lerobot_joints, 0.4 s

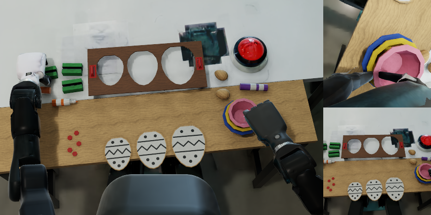R joints -16 -44 16 -26 -55 2 36, 427 -250 71, 24 16 -96, 79 54 29, 6, tips -29 109 168, -34 138 180, -33 98 111, -53 109 113, -68 107 107. L joints -49 27 0 51 76 -6 -15, 612 360 23, -6 -1 -100, 99 11 -6, 46, tips -27 123 120, -20 196 118, -5 129 78, 15 132 75, 29 135 74. Camera 20 3 1215, 37 0 -93, 0 -100 0
{"right_j1.pos": -15.5, "right_j2.pos": -43.7, "right_j3.pos": 16.4, "right_j4.pos": -25.7, "right_j5.pos": -54.9, "right_j6.pos": 2.5, "right_j7.pos": 35.9, "right_grip.pos": 9, "right_thumb_x.pos": -29.4, "right_thumb_y.pos": 109.1, "right_thumb_z.pos": 167.7, "right_index_x.pos": -34.2, "right_index_y.pos": 137.7, "right_index_z.pos": 179.6, "right_middle_x.pos": -32.9, "right_middle_y.pos": 97.9, "right_middle_z.pos": 111.4, "right_ring_x.pos": -52.6, "right_ring_y.pos": 109.3, "right_ring_z.pos": 112.9, "right_little_x.pos": -67.7, "right_little_y.pos": 107.3, "right_little_z.pos": 106.9, "left_j1.pos": -48.5, "left_j2.pos": 27.3, "left_j3.pos": 0.3, "left_j4.pos": 51.3, "left_j5.pos": 75.6, "left_j6.pos": -6.4, "left_j7.pos": -14.5, "left_grip.pos": 76, "left_thumb_x.pos": -26.6, "left_thumb_y.pos": 123.2, "left_thumb_z.pos": 119.5, "left_index_x.pos": -20.2, "left_index_y.pos": 196.4, "left_index_z.pos": 118.0, "left_middle_x.pos": -4.9, "left_middle_y.pos": 128.5, "left_middle_z.pos": 77.8, "left_ring_x.pos": 14.7, "left_ring_y.pos": 131.9, "left_ring_z.pos": 74.8, "left_little_x.pos": 28.8, "left_little_y.pos": 135.5, "left_little_z.pos": 73.7}

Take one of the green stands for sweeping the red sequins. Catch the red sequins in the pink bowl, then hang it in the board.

{"right_j1.pos": -15.5, "right_j2.pos": -43.7, "right_j3.pos": 16.4, "right_j4.pos": -25.7, "right_j5.pos": -54.9, "right_j6.pos": 2.5, "right_j7.pos": 35.9, "right_grip.pos": 0, "right_thumb_x.pos": -29.4, "right_thumb_y.pos": 109.0, "right_thumb_z.pos": 167.8, "right_index_x.pos": -34.2, "right_index_y.pos": 137.7, "right_index_z.pos": 179.6, "right_middle_x.pos": -32.9, "right_middle_y.pos": 97.9, "right_middle_z.pos": 111.4, "right_ring_x.pos": -52.6, "right_ring_y.pos": 109.3, "right_ring_z.pos": 112.9, "right_little_x.pos": -67.7, "right_little_y.pos": 107.3, "right_little_z.pos": 106.9, "left_j1.pos": -47.9, "left_j2.pos": 27.2, "left_j3.pos": 0.1, "left_j4.pos": 51.2, "left_j5.pos": 75.9, "left_j6.pos": -6.5, "left_j7.pos": -13.1, "left_grip.pos": 84, "left_thumb_x.pos": -26.6, "left_thumb_y.pos": 124.0, "left_thumb_z.pos": 119.3, "left_index_x.pos": -20.2, "left_index_y.pos": 196.3, "left_index_z.pos": 118.0, "left_middle_x.pos": -4.9, "left_middle_y.pos": 128.5, "left_middle_z.pos": 77.8, "left_ring_x.pos": 14.7, "left_ring_y.pos": 131.9, "left_ring_z.pos": 74.8, "left_little_x.pos": 28.8, "left_little_y.pos": 135.5, "left_little_z.pos": 73.7}
